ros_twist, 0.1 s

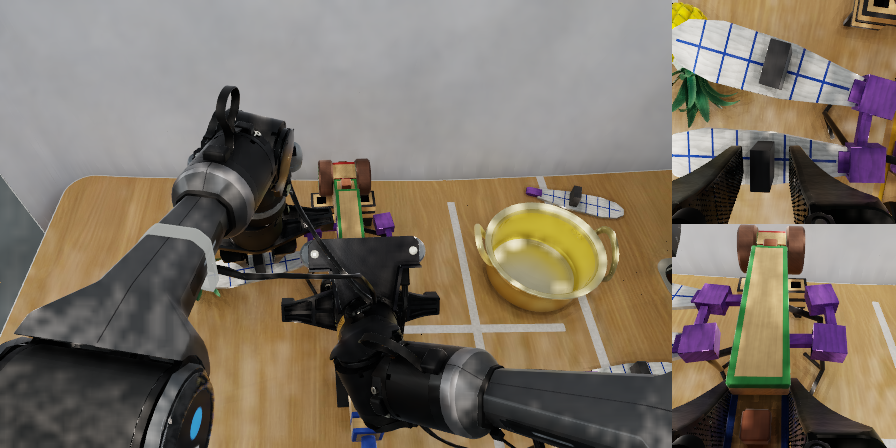R 270 22 119, 77 6 -63, 7 -100 -2, 31. L 297 136 141, 19 7 -98, 20 -98 -3, 30. Camera -51 43 661, 60 0 -80, 0 -100 0

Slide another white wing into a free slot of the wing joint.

right_twist: {linear: {x: 0.000, y: 0.003, z: 0.000}, angular: {x: 0.11, y: 0.00, z: -0.01}}
right_gripper: {position: 0.044}
left_twist: {linear: {x: 0.000, y: 0.000, z: 0.000}, angular: {x: 0.00, y: 0.00, z: 0.00}}
left_gripper: {position: 0.031}
